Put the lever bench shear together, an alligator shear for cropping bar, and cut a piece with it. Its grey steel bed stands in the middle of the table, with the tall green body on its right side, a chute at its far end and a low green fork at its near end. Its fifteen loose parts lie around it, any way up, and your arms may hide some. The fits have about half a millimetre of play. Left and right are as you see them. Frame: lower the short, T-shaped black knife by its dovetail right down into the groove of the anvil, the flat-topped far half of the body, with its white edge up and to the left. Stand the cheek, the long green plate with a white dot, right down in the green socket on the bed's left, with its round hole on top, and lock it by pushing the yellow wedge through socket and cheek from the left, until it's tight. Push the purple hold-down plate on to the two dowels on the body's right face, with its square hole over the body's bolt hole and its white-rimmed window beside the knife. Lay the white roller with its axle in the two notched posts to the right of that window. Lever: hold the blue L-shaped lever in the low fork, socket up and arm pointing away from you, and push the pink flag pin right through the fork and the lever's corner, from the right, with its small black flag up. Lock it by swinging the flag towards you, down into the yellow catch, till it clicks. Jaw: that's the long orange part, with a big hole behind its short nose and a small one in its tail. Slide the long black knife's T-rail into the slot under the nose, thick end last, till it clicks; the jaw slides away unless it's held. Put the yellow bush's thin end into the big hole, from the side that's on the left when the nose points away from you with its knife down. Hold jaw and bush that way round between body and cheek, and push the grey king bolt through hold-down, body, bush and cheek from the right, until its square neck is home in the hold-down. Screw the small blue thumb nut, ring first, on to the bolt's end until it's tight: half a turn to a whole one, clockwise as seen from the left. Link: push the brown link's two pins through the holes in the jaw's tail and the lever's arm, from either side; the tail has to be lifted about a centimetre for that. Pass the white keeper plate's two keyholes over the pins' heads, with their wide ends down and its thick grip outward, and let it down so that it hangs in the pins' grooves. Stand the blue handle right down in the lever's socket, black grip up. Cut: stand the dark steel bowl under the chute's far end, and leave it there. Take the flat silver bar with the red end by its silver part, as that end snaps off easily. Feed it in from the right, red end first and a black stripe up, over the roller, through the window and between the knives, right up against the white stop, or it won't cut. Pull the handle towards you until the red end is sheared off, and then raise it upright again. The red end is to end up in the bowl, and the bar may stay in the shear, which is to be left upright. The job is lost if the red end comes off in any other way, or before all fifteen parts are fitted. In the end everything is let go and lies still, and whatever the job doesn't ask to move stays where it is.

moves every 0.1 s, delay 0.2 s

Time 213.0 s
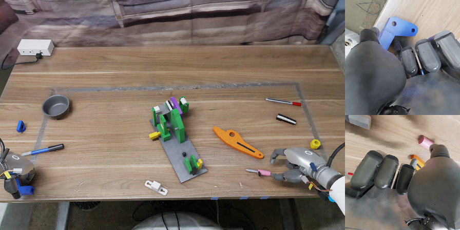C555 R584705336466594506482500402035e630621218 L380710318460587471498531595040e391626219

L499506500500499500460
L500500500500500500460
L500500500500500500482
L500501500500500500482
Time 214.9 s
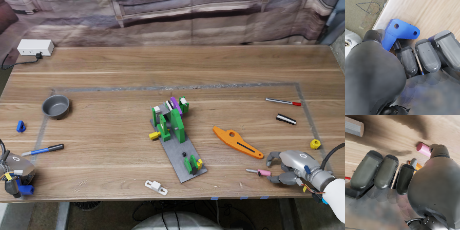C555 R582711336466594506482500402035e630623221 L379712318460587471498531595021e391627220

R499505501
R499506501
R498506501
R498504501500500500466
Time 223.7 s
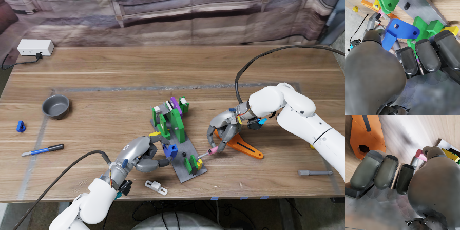C555 R538704353491581442531446421012e608632286 L501687340580559510486502599021e414652220

L516505502501499495490
L515507502500499495490
L512505502500499496490
L510504502501499497490
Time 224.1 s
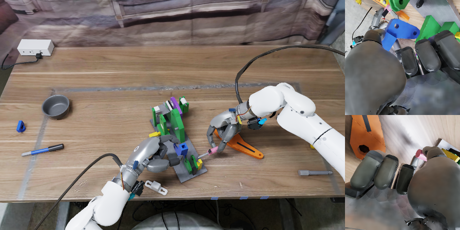C555 R538704353491581442531446421012e608632286 L507687341584553513484501599021e419656221

L509503501
L508503501500500498490
L508502501500500497490
L508503502
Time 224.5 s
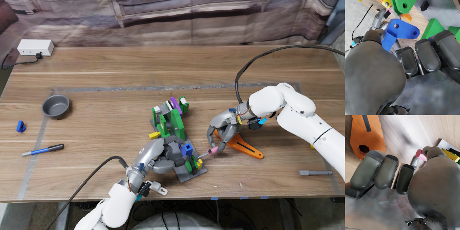C555 R538704353491581442531446421012e608632286 L512689341586549514483501599021e423658223

L506502501500500498490
L503500501
hold
hold
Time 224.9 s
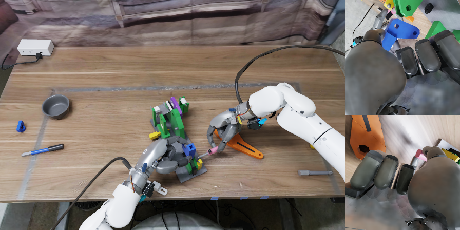C555 R538704353491581442531446421012e608632286 L514690342587546514483501599021e425659224

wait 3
L501502500501498500490
L501504499501496500490
L501504497
L501504497
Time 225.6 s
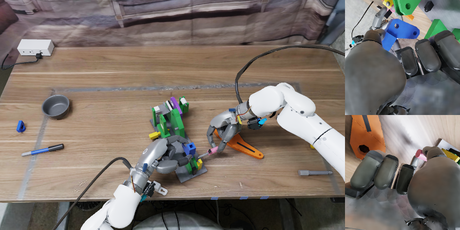C555 R538704353491581442531446421012e608632286 L514690343587546517481500598021e426660224

L500502499
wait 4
L500504499
L499506499
L500506499
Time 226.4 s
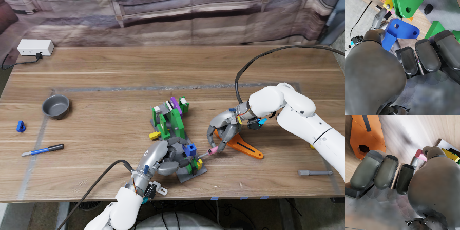C555 R538704353491581442531446421012e608632286 L514691342587546518480500598021e427660223

L500504500
L500505500
L500507501
L500507501
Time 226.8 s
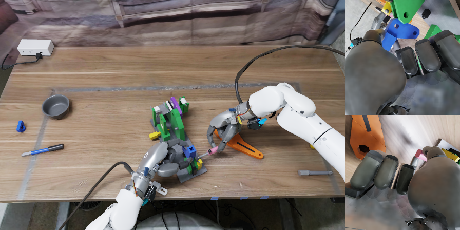C555 R538704353491581442531446421012e608632286 L514693341587546518480500598021e427660223

L499506501
L499506501
L500506501
L500508501
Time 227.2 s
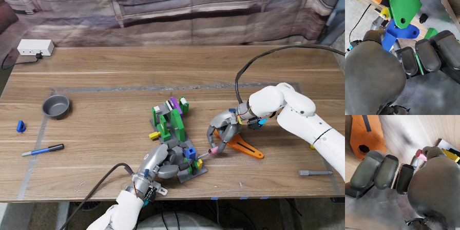C555 R538704353491581442531446421012e608632286 L514695341587545518480500598021e428660223

L500500500
L500500500
hold
hold
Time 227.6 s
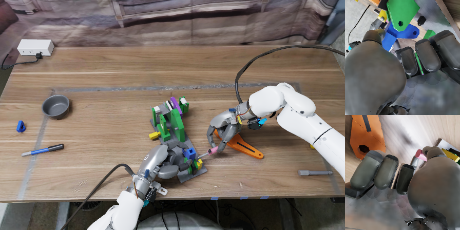C555 R538704353491581442531446421012e608632286 L514696342587546518479501598021e428660224

hold
hold
L500500501499499500490
L500499502499498500490
L500500501
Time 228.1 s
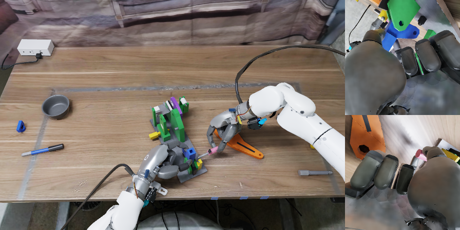C555 R538704353491581442531446421012e608632286 L514696341587546518479501598021e428660224

L500501500
L500503500
L500505500
L500503501
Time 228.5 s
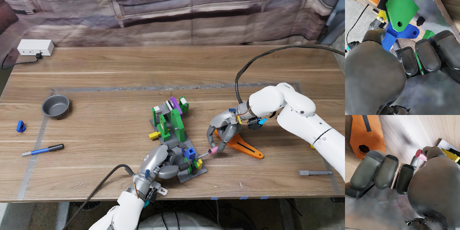C555 R538704353491581442531446421012e608632286 L514697342587546519478501598021e429661223

hold
hold
hold
hold
